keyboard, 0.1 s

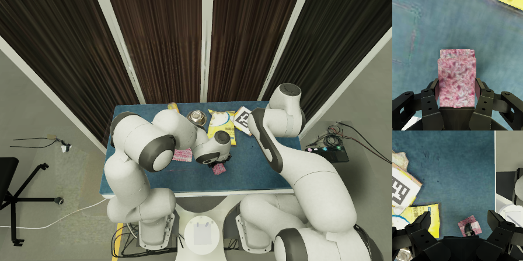R 311 882 457, 1 100 -1, -5 -1 -100, 85. L 119 1133 405, 3 100 -1, 94 -3 34, 51. Camera 1189, 0 88 48, 100 0 0

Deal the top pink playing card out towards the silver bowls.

L> x10
